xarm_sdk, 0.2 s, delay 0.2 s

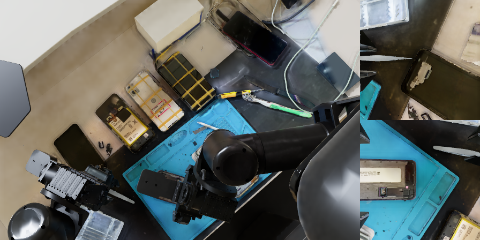R 183 104 42, 17 11 -98, 50 -86 -1, 91. L 307 231 45, -19 -10 -98, 38 -92 2, 28. Camera 198 103 935, 13 -12 -98, -67 -74 0
right.set_servo_cartesian([182.8, 104.3, 41.7, -179.5, -11.9, 30.1])
right.set_gripper_position(717)
left.set_servo_cartesian([306.8, 231.3, 44.7, 179.1, 12.2, 22.4])
left.set_gripper_position(221)

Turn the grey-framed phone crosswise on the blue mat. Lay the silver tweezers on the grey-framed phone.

right.set_servo_cartesian([187.2, 103.6, 21.2, -180.1, -12.0, 30.7])
right.set_gripper_position(716)
left.set_servo_cartesian([302.2, 234.0, 28.8, 179.6, 11.9, 21.9])
left.set_gripper_position(209)
